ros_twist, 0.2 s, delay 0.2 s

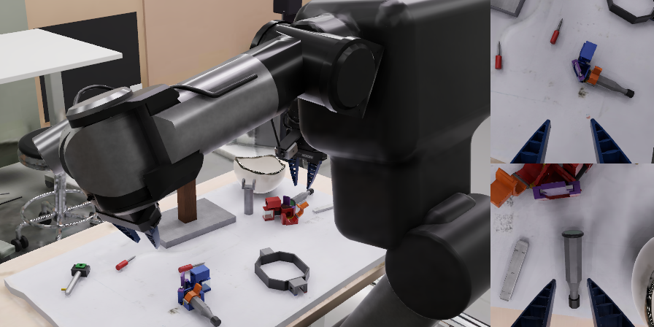R 426 -312 53, -1 5 -100, 99 16 -1, 32. L 306 269 169, 13 -48 -87, -97 -26 0, 39. Camera -554 884 768, 65 -65 -40, -71 -70 0

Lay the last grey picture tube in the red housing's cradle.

right_twist: {linear: {x: 0.004, y: -0.003, z: -0.030}, angular: {x: 0.00, y: 0.00, z: 0.00}}
right_gripper: {position: 0.031}
left_twist: {linear: {x: 0.000, y: 0.000, z: 0.000}, angular: {x: 0.00, y: 0.00, z: 0.00}}
left_gripper: {position: 0.038}
